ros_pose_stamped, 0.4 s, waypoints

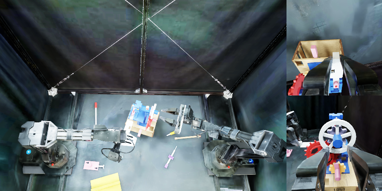R 179 -109 252, 28 96 1, 96 -28 0, 31. L 79 87 178, 24 -6 -97, 28 96 1, 11. Camera -214 21 1231, 45 -3 -89, 0 -100 3
right_pose: {position: {x: 0.1790, y: -0.1092, z: 0.2517}, orientation: {x: -0.563, y: -0.424, z: -0.567, w: 0.426}}
right_gripper: {position: 0.0311}
left_pose: {position: {x: 0.0786, y: 0.0870, z: 0.1777}, orientation: {x: 0.143, y: 0.982, z: -0.013, w: 0.122}}
left_gripper: {position: 0.0113}

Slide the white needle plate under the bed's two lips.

right_pose: {position: {x: 0.1792, y: -0.1092, z: 0.2519}, orientation: {x: -0.564, y: -0.424, z: -0.566, w: 0.426}}
right_gripper: {position: 0.0325}
left_pose: {position: {x: 0.0783, y: 0.0833, z: 0.1838}, orientation: {x: 0.143, y: 0.982, z: -0.023, w: 0.124}}
left_gripper: {position: 0.0008}
